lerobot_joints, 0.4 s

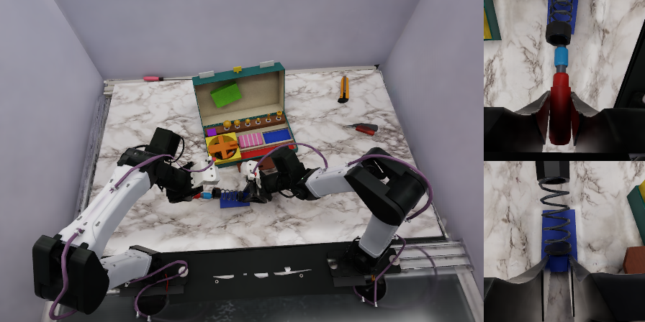R joints 41 102 38 26 -44 -29, 218 23 29, -3 89 -45, 100 3 -1, 22. L joints -20 70 53 -57 26 59, 200 187 114, 7 -48 -87, -99 -14 0, 26. Camera -127 40 890, 48 -1 -88, -5 -100 -2
{"right_j1.pos": 40.6, "right_j2.pos": 101.7, "right_j3.pos": 37.6, "right_j4.pos": 26.0, "right_j5.pos": -43.8, "right_j6.pos": -29.4, "right_grip.pos": 25, "left_j1.pos": -19.9, "left_j2.pos": 70.2, "left_j3.pos": 52.8, "left_j4.pos": -57.4, "left_j5.pos": 25.9, "left_j6.pos": 59.0, "left_grip.pos": 29}

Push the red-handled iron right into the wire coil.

{"right_j1.pos": 41.6, "right_j2.pos": 102.5, "right_j3.pos": 39.4, "right_j4.pos": 26.4, "right_j5.pos": -44.0, "right_j6.pos": -29.3, "right_grip.pos": 0, "left_j1.pos": -20.2, "left_j2.pos": 70.4, "left_j3.pos": 52.9, "left_j4.pos": -56.9, "left_j5.pos": 26.3, "left_j6.pos": 59.3, "left_grip.pos": 0}
